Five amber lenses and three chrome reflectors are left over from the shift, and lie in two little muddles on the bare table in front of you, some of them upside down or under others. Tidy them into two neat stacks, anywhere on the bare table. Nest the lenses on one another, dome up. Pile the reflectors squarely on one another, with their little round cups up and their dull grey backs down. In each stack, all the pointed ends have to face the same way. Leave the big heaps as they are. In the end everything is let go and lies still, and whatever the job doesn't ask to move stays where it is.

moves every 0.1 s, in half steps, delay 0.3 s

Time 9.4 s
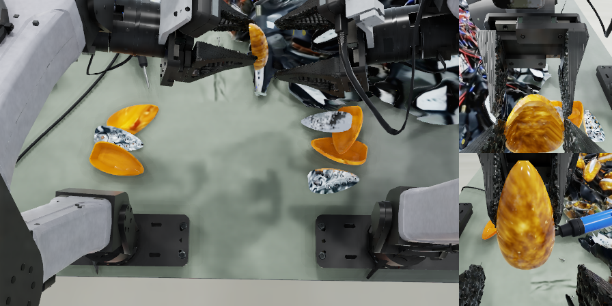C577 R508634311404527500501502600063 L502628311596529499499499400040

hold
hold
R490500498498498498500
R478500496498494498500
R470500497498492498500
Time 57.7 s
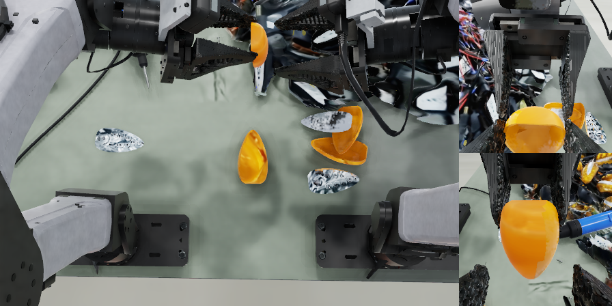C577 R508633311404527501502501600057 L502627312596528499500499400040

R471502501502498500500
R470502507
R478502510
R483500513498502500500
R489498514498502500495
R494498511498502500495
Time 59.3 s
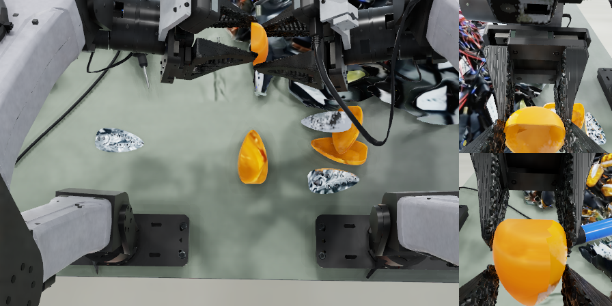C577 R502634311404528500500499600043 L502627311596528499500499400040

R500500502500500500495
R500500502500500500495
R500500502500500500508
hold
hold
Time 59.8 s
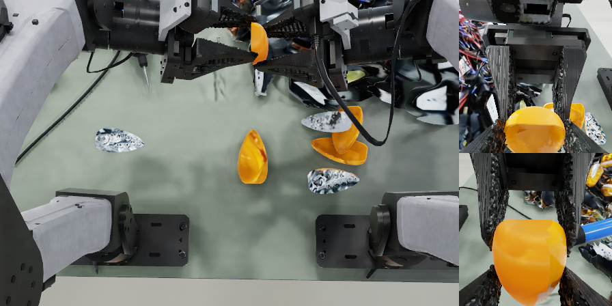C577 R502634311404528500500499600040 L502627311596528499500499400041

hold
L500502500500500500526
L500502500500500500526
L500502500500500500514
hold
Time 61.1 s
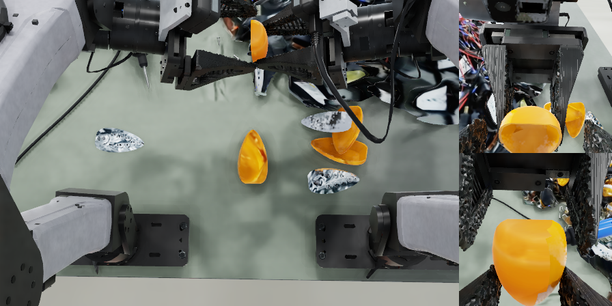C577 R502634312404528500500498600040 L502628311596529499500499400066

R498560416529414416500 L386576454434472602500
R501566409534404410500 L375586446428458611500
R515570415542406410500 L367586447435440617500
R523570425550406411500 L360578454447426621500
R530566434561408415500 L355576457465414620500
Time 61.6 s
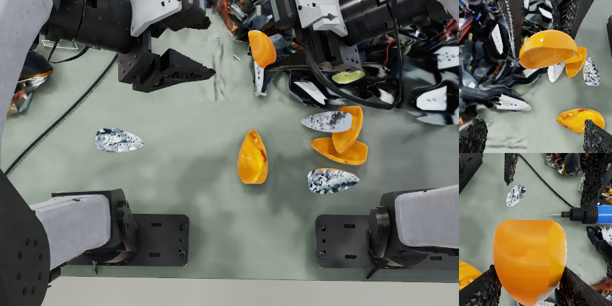C577 R503637310420557485471485595040 L487636311577564500512486402066

R533558447572408421500 L354582453475406620500
R533552461585408431500 L386560468487428589500
R531556471592410439500 L422528495498452559500
R532560489586426450500 L451506514505472531500
R527556509578440461500 L472502511503484519500
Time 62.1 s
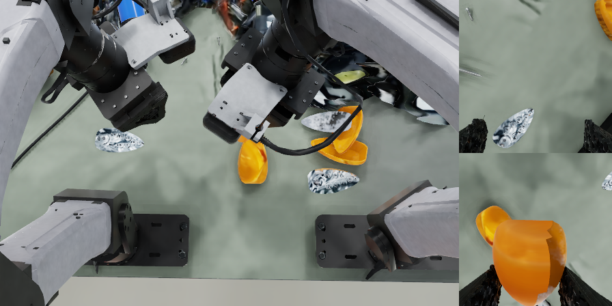C577 R499648293471592475414486550040 L466651301519598498562487422066

R524554528559466476500 L481500507502492513500
R518554538543482487500 L485500506501496508500
R516536537528494493500 L489500504501498506500
R513520531521496496500 L495500503
R512508524515496494500
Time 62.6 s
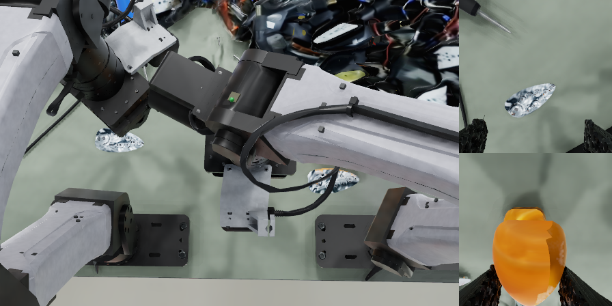C577 R500659284499600505400499503040 L459653301502600500574498433066

R519508520514496492500
R522508516510496490500
R524508514510496490500
R521506510508498491500
R515504507505498493500
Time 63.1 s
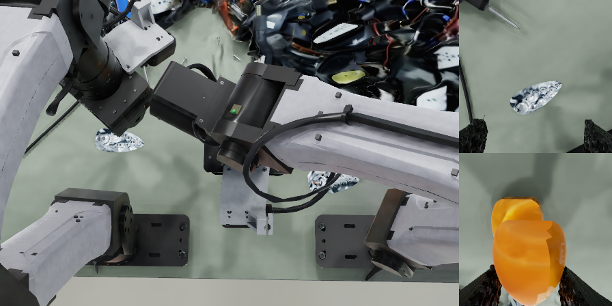C577 R499663287497599513400497502040 L458653301499600500575501434066

R507500505
R504500503
hold
hold
hold
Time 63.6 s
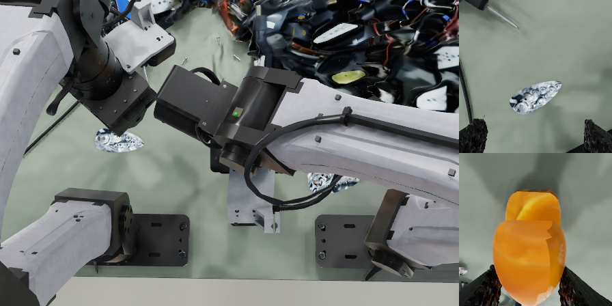C577 R502664288501599517400501500040 L458653301499600500575500434066

R499508496497500504500
R495516491497500506500
R495520493497500506500
R490516496499500506500
R488508500499500506500
R488504500
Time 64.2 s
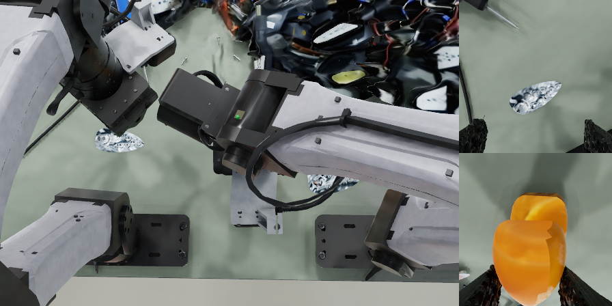C577 R503665288502599517400502499040 L458653301499600500575500434066

R492502499
R492504497
R494504497
R494504497
R496508497
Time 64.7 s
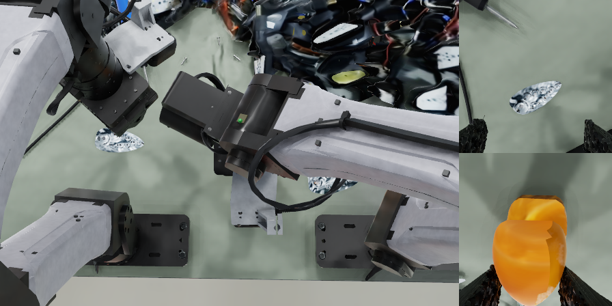C577 R502666288501598518400501499040 L458653301499600500575500434066

R497514495
R497516495
R497516495
R494514497
R494512499
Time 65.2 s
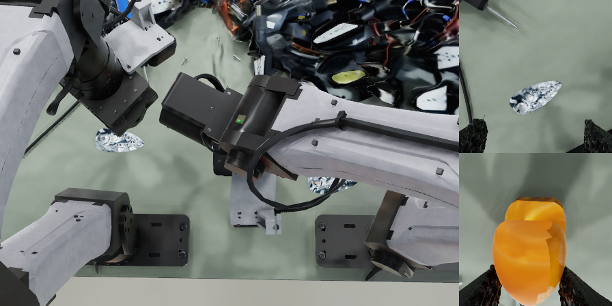C577 R502668288501598518400501499040 L458653301499600500575500434066

R496510497
R498506498
R501504496
R501504496
R501504496
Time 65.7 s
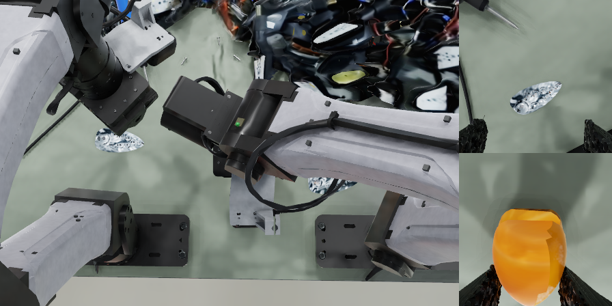C577 R502670288500598518400500499040 L458653301499600500575500434066

R501504496
R500504498
R500504498
R500504498500500502517
R499502496500500502517
R498500498500500502510
R493494503
R495494503
R496494501
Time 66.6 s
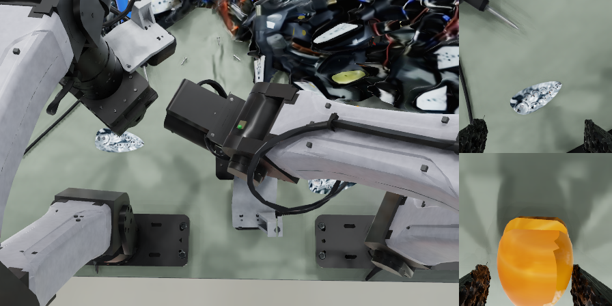C577 R502671288500599517400500499056 L458653301499600500575501434066

R496490501
R495486503
R495468503
R495450503
R509448508499546506500
R529458511496592510500
R547472510494630511506
R553476511494650511506
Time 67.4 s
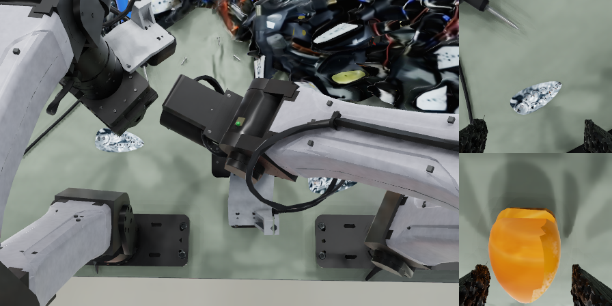C577 R500668289498598518400498501056 L458653301499600500575501434066

R549472512498658514507
R546470514501662516500
R546468516505664517505
R546468516506666515500
R546468516508666514505
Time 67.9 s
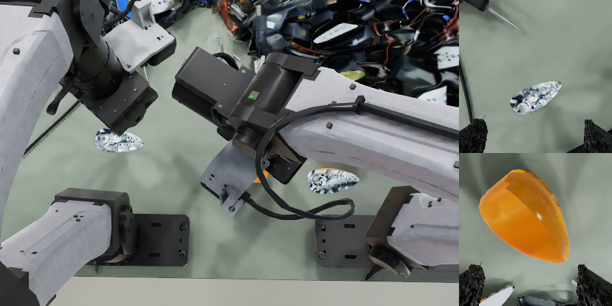C577 R507665292503599515428492569064 L458653301499600500575501434066

R546470518508666514500
R546470516510666512505
R546468516512666512500
R544468516514666511505
R544468516514666511500
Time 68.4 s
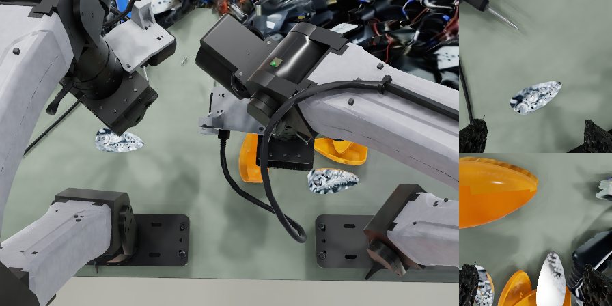C577 R513662295508599512509487599071 L458653301499600500575501434066

R544472516517664509505
R544478516517660507500
R539500511513622504500
R531518507510584502500
R522518504506548499500
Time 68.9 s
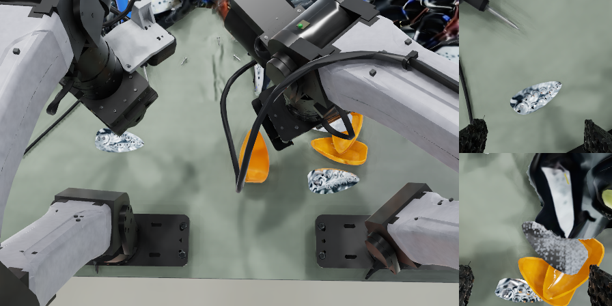C577 R522659299512599509592486536078 L458653301499600500575501434066

R516514501503526496500
R509506506505516497500
R507504505503510496500
R507502505503508496500
R508502503503506496500
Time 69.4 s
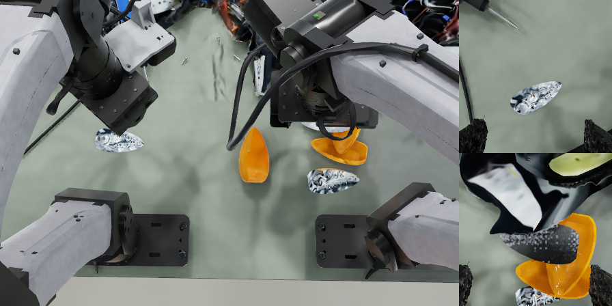C577 R525661300513599507599487494079 L458653301499600500575501434066

R508502503503506496500
R508502503
R508502501
R508502501
R506500501
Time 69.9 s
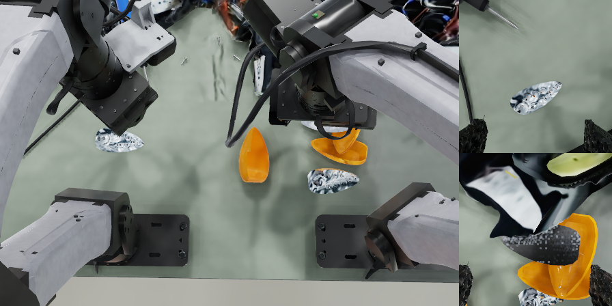C577 R525661300513599507599487491079 L458653301499600500575501434066

hold
hold
hold
hold
R500516502
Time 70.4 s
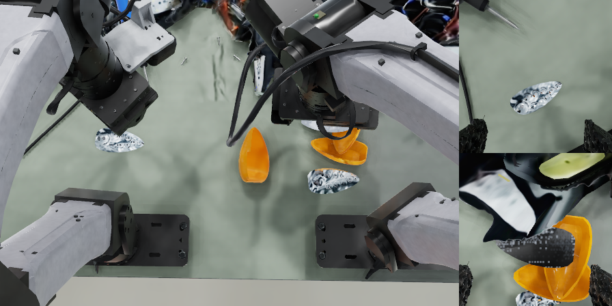C577 R526661300515599507598486489079 L458653301499600500575501434066

R501530504
R501536504
R501532506
R496522510504496503500
R496516510504494503500
R494512509502494502500
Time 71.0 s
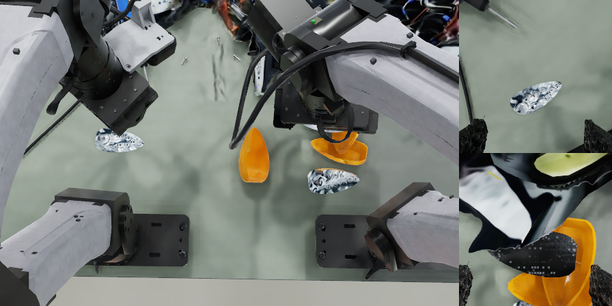C577 R527665300516598506598484489079 L458653301499600500575501434066

R497510508
R495512505
R491516503
R489518502
R487518502
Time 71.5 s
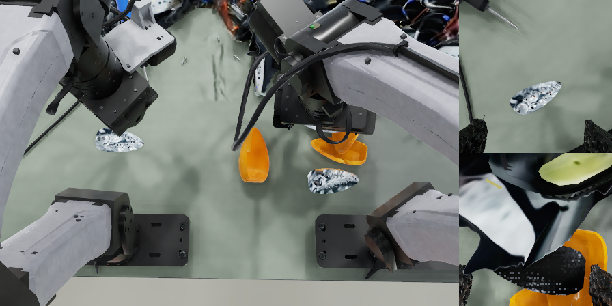C577 R527668301516599507598485488079 L458653301499600500575501434066

R487514504
R486512502
R486510502
R488508500
R490504498
